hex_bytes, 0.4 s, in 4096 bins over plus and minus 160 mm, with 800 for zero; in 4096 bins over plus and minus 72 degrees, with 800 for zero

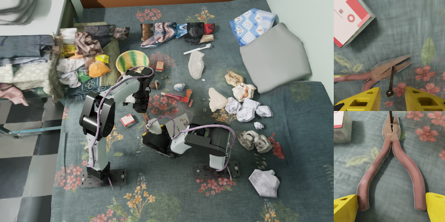R -75 967 379, -35 61 71, 89 -2 46, 70. L -127 917 487, -1 100 -1, 9 1 100, 25. Camera 981, 0 89 46, 100 1 0

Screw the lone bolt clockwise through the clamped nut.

7FD7F87FD8018007FC4658567C07FC7887737F7FFF
